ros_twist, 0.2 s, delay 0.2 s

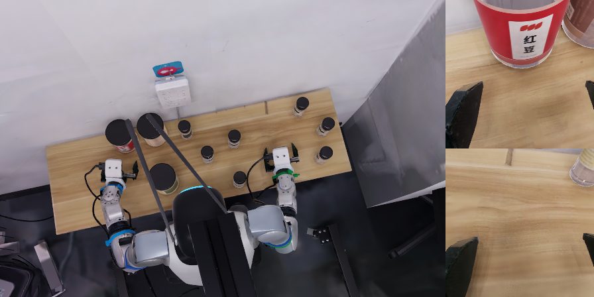R 245 -278 34, 87 -13 -48, -6 -99 15, 80. L 300 237 61, 79 -24 -57, -28 -96 0, 79. Camera -51 -25 1507, 22 -5 -97, -21 -98 0

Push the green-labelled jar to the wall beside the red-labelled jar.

right_twist: {linear: {x: 0.000, y: 0.000, z: 0.000}, angular: {x: 0.00, y: 0.00, z: 0.00}}
right_gripper: {position: 0.080}
left_twist: {linear: {x: -0.080, y: -0.015, z: 0.006}, angular: {x: -0.02, y: -0.02, z: 0.08}}
left_gripper: {position: 0.075}
